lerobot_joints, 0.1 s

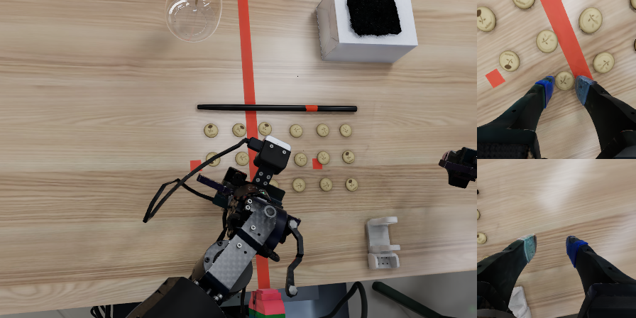R joints -9 50 -9 85 56 -16 -39, 275 -330 91, 48 -11 -87, -24 -97 0, 33. L joints -12 -12 52 74 -23 18 46, 252 22 12, 37 -17 -91, -44 -90 0, 26. Camera 151 201 701, 20 -24 -95, -6 -97 23
{"right_j1.pos": -9.0, "right_j2.pos": 50.5, "right_j3.pos": -9.2, "right_j4.pos": 85.4, "right_j5.pos": 56.0, "right_j6.pos": -16.2, "right_j7.pos": -39.2, "right_grip.pos": 37, "left_j1.pos": -11.6, "left_j2.pos": -12.3, "left_j3.pos": 51.6, "left_j4.pos": 73.7, "left_j5.pos": -22.6, "left_j6.pos": 18.0, "left_j7.pos": 45.6, "left_grip.pos": 28}

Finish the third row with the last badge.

{"right_j1.pos": -9.0, "right_j2.pos": 50.5, "right_j3.pos": -9.2, "right_j4.pos": 85.4, "right_j5.pos": 56.0, "right_j6.pos": -16.2, "right_j7.pos": -39.2, "right_grip.pos": 36, "left_j1.pos": -11.7, "left_j2.pos": -12.5, "left_j3.pos": 51.6, "left_j4.pos": 74.8, "left_j5.pos": -22.6, "left_j6.pos": 17.9, "left_j7.pos": 46.6, "left_grip.pos": 42}
